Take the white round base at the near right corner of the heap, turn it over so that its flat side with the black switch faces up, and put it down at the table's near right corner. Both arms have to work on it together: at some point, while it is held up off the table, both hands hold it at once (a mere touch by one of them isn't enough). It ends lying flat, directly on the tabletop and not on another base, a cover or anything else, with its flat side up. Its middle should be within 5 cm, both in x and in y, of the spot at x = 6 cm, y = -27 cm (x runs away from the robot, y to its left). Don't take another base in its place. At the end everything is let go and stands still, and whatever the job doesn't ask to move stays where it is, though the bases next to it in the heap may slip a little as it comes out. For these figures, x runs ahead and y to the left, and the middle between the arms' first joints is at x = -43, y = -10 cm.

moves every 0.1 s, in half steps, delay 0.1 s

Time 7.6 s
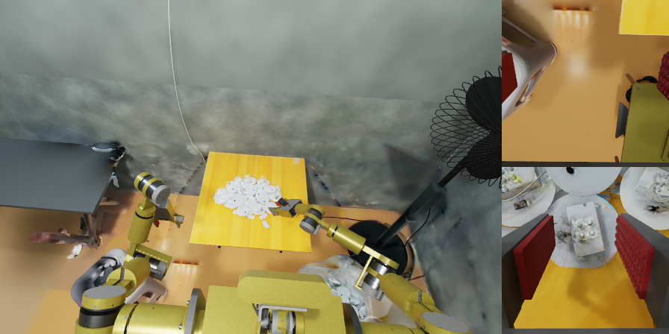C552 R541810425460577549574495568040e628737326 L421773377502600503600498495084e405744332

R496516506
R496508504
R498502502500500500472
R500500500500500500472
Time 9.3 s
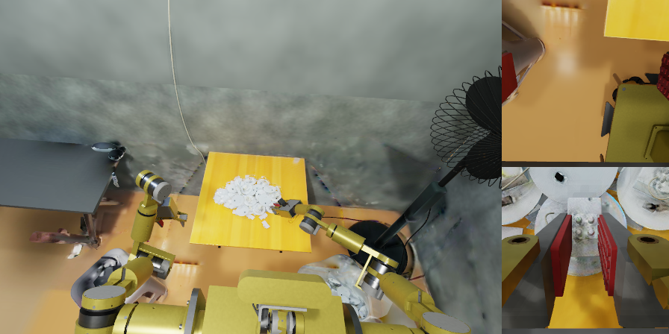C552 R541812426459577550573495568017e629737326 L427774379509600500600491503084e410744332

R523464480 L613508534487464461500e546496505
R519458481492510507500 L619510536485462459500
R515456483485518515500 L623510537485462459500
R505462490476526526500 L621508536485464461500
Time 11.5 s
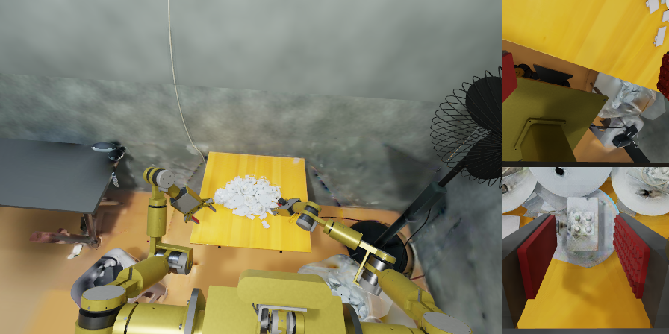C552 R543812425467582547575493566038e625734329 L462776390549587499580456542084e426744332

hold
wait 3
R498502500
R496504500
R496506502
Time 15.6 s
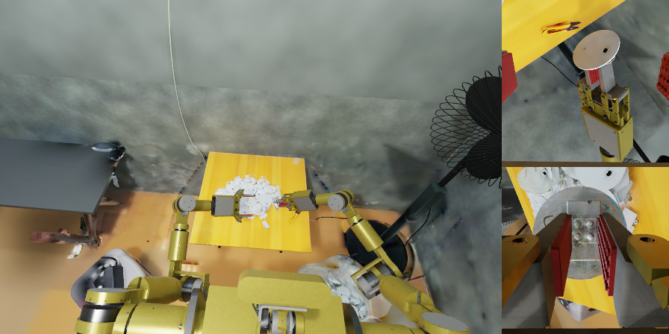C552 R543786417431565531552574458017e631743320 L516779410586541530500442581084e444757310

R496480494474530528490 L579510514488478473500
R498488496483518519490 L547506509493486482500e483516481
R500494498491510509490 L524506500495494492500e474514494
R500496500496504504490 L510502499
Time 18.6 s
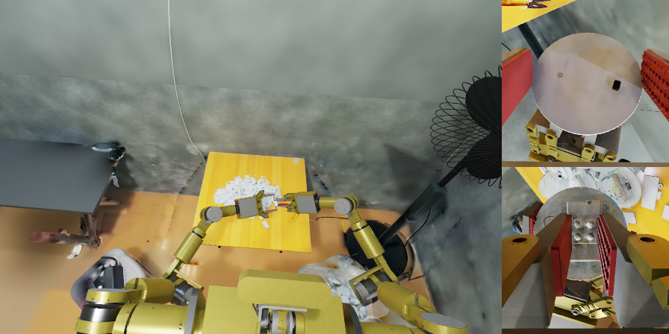C552 R542782416425558534527572437017e630748315 L541784418587531538482448584067e435758313

R504498498500500500518 Le469500512
R508494495500500500506 Le459500517
R523484490 L502506496504504504490
R537474485 L504504496508504503490
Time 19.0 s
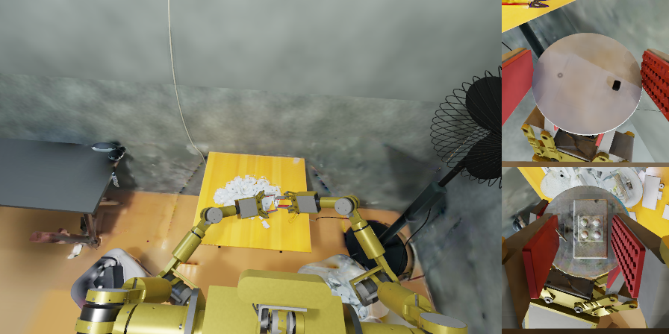C552 R543781415425557534528573437035e632748315 L541785417587532537483447583067e431758315

R561470486 L511506489521514511504
R579468484 L519512481533524518500e453480543
R597468487 L526516474546532525490e453474551
R607466486 L526526468554538530490
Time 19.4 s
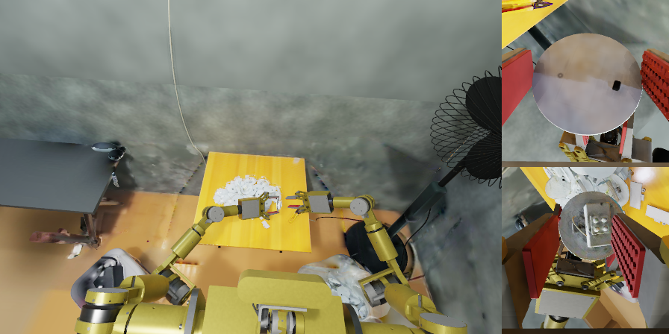C552 R557774411425557533528573437035e640747312 L545786414589533532500430571067e428755320

R610466490 L526524468554538530504
R611466488e547486487 L528526468554536532500
R603468489e539486487 L528526468554538532500
R594470491 L528526468554540530490
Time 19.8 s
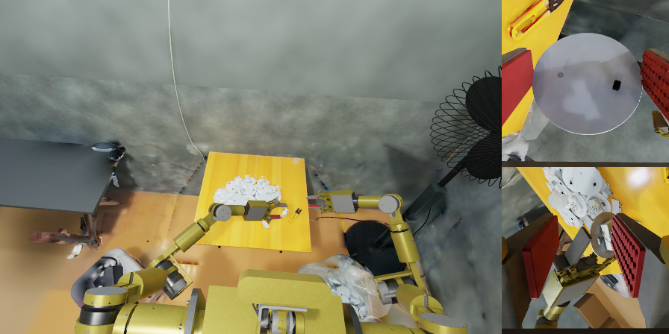C552 R580767408425558533528572437035e652745309 L552790407588542522535411530067e427750328

R562480496 L526526470554538530490
R536490497 L526528468556538532504
R514498499 L526528468556538530500
R504500500 L526530466556538532500
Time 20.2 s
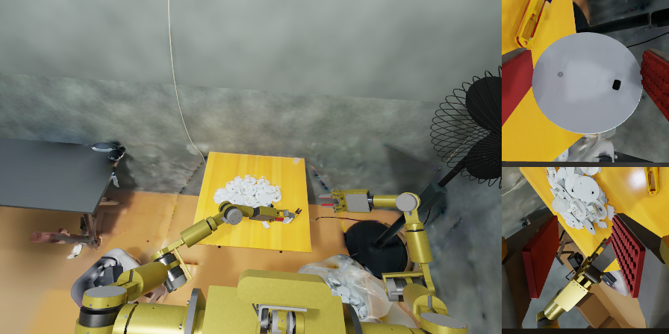C552 R591763407425557534528573437035e657742308 L558794400582555517557421477067e430745333

L526530466556538532490
L526530464556538530490
L526532464552538528504e535510484
L525536462550538529500e540516473
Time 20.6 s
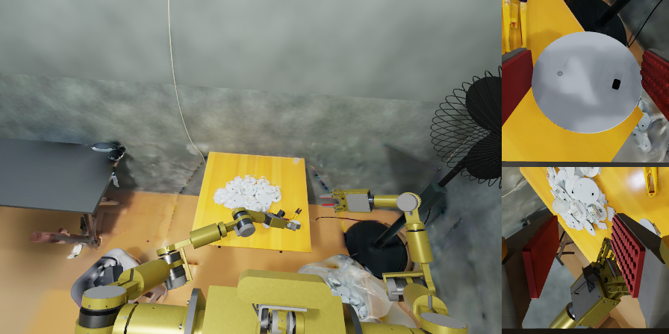C552 R591763407425557534527573437035e658742308 L564799394573565521558457431067e435742335

L525546462542530523500
L520556465538528521490
L512558471527520516490e524524466
L508558475517512509504e523530456
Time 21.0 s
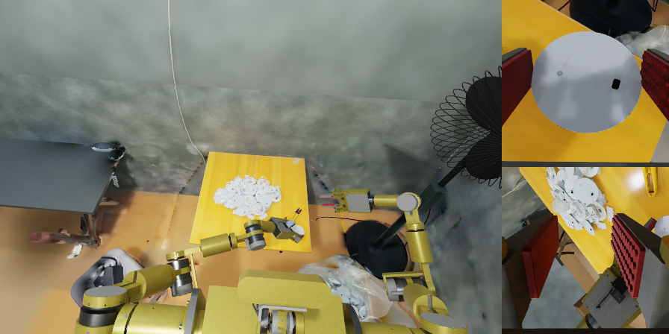C552 R591763407426557534528573437035e658742308 L570806389566570527545493411067e443744330

L505550480504506504500
L499538486500504502490
L497524490e504516478
L497518492500500498504e504518474
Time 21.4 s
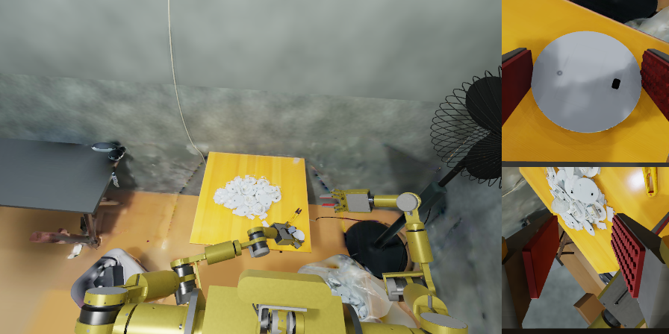C552 R591763407426558534528573437035e658742308 L571813387564571528541500409067e447747325

L501512490
L499510492498502500490
L497510492
L498508494500500498504
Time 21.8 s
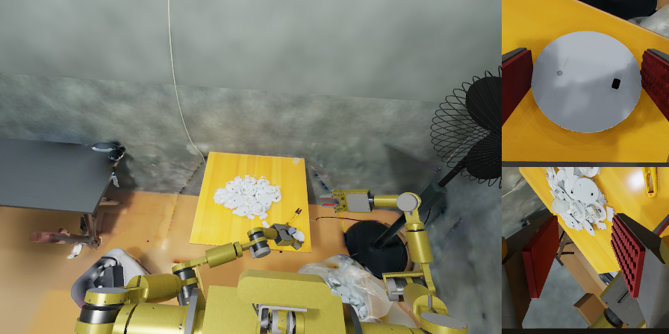C552 R591763407426558534528573437035e658742308 L571814386564571528541499409067e449749322

L498508494
L498506496
L500504498500500500490
hold
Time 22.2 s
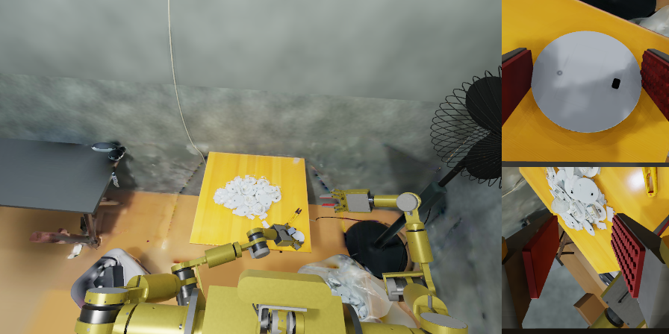C552 R591763407426558534528573437035e658742308 L571814386565571528541499409067e448749322

L500500498500500500504
hold
L500500500500500500490
hold
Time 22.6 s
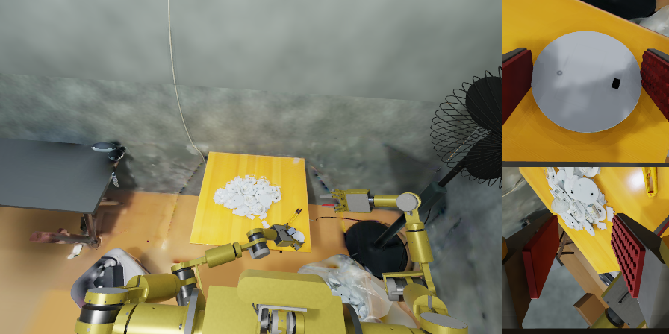C552 R591763407426558534528573437035e658742308 L571815386565571528541499409067e448749322

L500502500500500500504
L500504500
L500504500
L500506500500500500490
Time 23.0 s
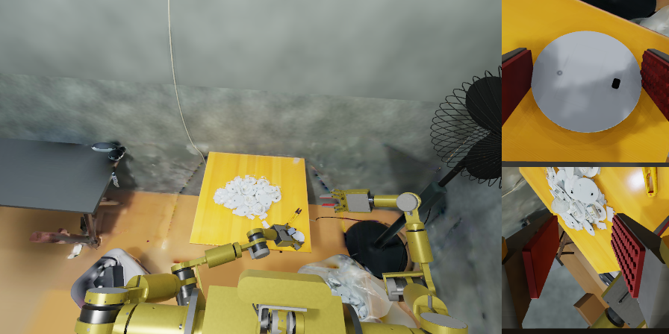C552 R591763407426558534528573437035e658742308 L571815386565570528541499409067e448749322

L500500500
L500500500500500500504
hold
L500502500500500500490
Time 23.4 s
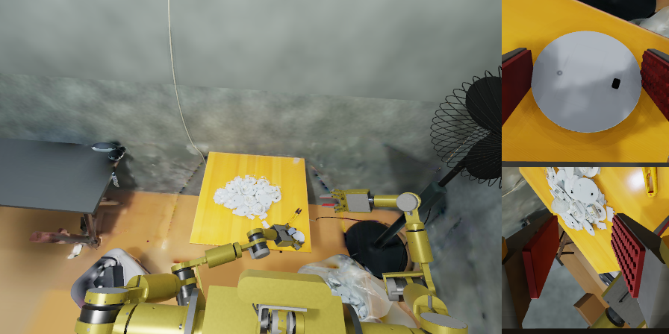C552 R591763407426558534528573437035e658742308 L571815386565570528541499409067e448749322

hold
L500500500500500500504
L500500500500500500516
L500500500500500500516
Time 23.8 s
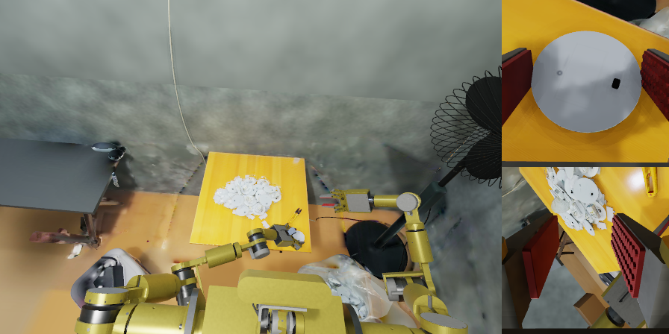C552 R591763407426558534528573437035e658742308 L571815386565570528541499409068e448749322

L500500500500500500513
L500498500500500500505
L496492498e501508488
L494486496e499510486
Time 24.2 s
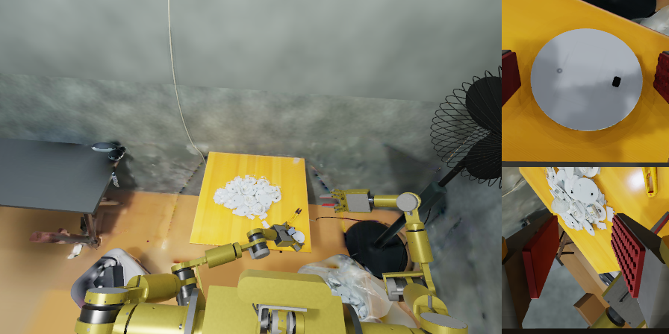C552 R591763407426558534528573437035e658742308 L571815386565571528541499409081e448749322

L481462491
L469438486
L459422485
L457414483
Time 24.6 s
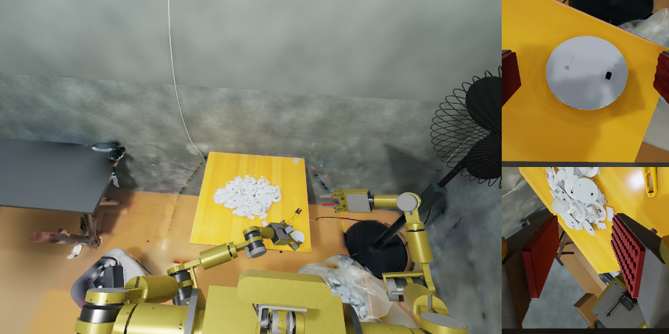C552 R591763407426558534528573437035e658742308 L566805384565571528541499409081e444752320

L469438488
L483462493e494506494
L494482496e501504492
L498496498
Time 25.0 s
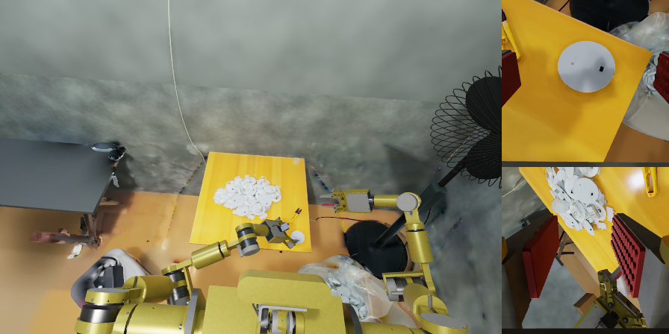C552 R591763407426558534528573437035e658742308 L560794381565571528541499409081e439753321

hold
hold
hold
hold
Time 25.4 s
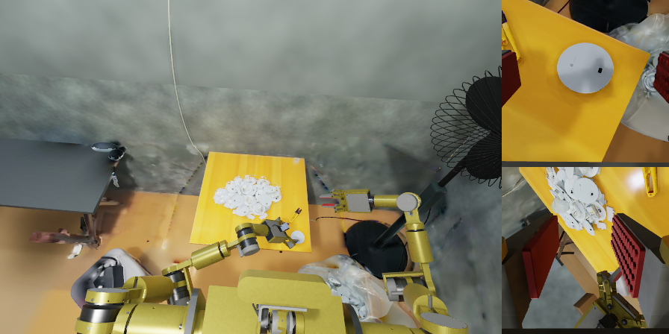C552 R591763407426558534528573437035e658742308 L560794381565571528541499409081e439754320

hold
hold
hold
hold
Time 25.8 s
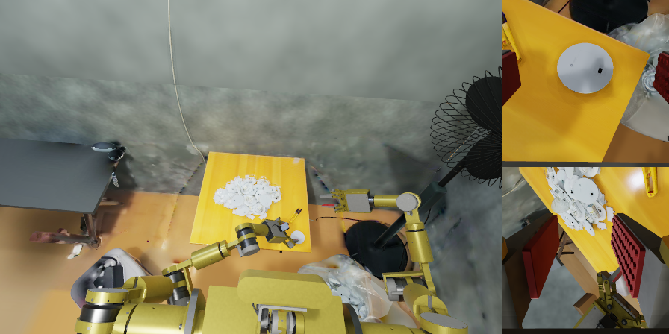C552 R591763407426558534528573437035e658742308 L560794381565571528541499409081e439754320

hold
hold
hold
hold
